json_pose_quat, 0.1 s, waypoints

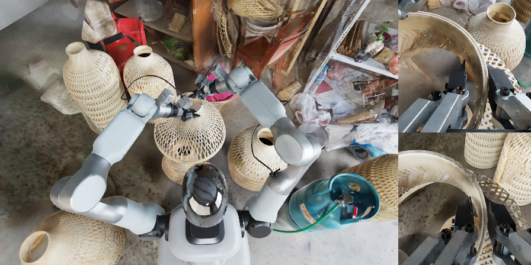R 577 49 869, 27 72 -64, 93 -36 -3, 13. L 465 10 862, 29 -70 -65, -92 -39 1, 18. Camera -82 18 1651, 49 -1 -87, -3 -100 -1
{"right": {"position": [0.577, 0.049, 0.869], "rotation": [0.250, -0.751, -0.505, -0.345], "gripper": 0.013}, "left": {"position": [0.465, 0.010, 0.862], "rotation": [0.234, 0.758, -0.500, 0.348], "gripper": 0.018}}

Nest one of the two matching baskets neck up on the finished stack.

{"right": {"position": [0.577, 0.046, 0.866], "rotation": [0.247, -0.754, -0.501, -0.345], "gripper": 0.051}, "left": {"position": [0.467, 0.011, 0.864], "rotation": [0.232, 0.758, -0.497, 0.354], "gripper": 0.000}}
